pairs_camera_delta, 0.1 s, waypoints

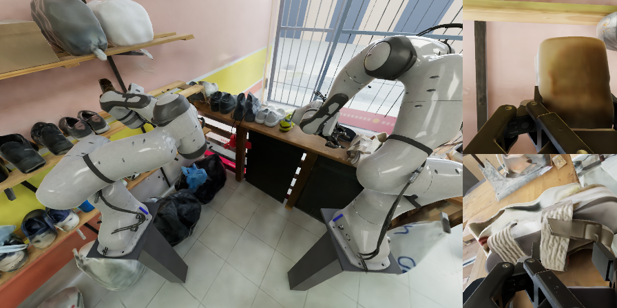R 653 -66 939, 88 47 2, -47 88 -11, 60. L -645 -302 924, -83 -21 52, -52 61 -60, 60. Camera 716, -2 -72 -69

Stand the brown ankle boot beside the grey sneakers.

R: position x=-8 y=-2 z=+30 rotation rx=+0.7 ry=-2.3 rz=-1.3 grip=-1 | L: position x=-1 y=+0 z=+25 rotation rx=-2.1 ry=+2.5 rz=+0.6 grip=-40
